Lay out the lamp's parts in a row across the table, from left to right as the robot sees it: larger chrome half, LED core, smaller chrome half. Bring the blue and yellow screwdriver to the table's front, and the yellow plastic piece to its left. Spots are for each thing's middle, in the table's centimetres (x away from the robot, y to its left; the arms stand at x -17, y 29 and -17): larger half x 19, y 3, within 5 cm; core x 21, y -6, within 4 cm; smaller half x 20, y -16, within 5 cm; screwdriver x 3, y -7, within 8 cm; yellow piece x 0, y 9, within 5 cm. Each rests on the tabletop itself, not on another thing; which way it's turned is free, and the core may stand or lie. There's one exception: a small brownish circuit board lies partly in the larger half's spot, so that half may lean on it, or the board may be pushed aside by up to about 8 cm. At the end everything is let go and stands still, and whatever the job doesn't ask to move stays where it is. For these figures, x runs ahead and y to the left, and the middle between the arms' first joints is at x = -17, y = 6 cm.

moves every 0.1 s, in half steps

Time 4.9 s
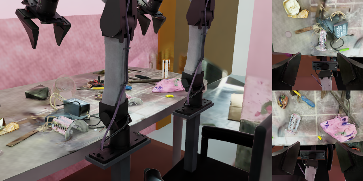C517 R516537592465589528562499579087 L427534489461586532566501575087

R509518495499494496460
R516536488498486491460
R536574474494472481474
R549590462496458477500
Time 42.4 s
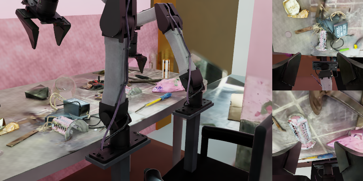C517 R501589612496600503585502552081 L427534489461586532566501575087

R621450601518510505500
R617452602521508506500
R611448607525506507500
R603442617528506510500
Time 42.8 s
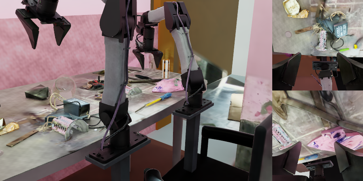C517 R522585628495599510590501544081 L427534489461586532566501575087

R599440621531506510500
R592448613526506509500
R586468600518504508500
R566492581509502508500
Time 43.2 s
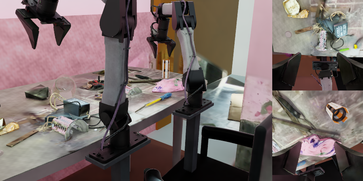C517 R538575647491596528593498537081 L427534489461586532566501575087

R553506563502500506500
R533512537498498504500
R518508524498498504500
R505508509
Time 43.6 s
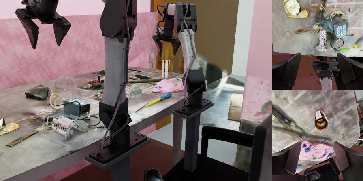C517 R544574654490595530593498536081 L427534489461586532566501575087

R501510504
R500514503
R500516503
R500516503
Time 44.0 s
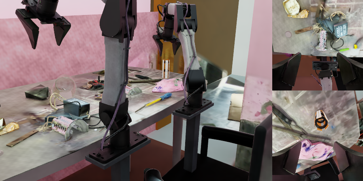C517 R544574654489595530593499537081 L427534489461586532566501575087

R500516503
R500514503
R501506501
hold
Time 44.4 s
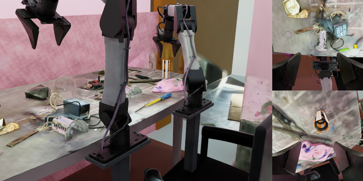C517 R545576654489595528593500537081 L427534489461586532566501575087

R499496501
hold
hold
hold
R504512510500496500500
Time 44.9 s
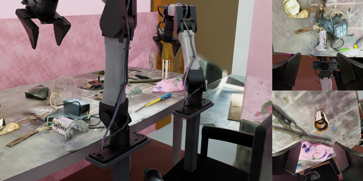C517 R544576655489595529593500537081 L427534489461586532566501575087

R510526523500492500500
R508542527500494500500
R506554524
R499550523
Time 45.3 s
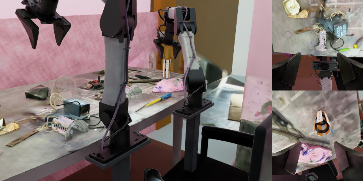C517 R546581657488596527592500539081 L427534489461586532566501575087

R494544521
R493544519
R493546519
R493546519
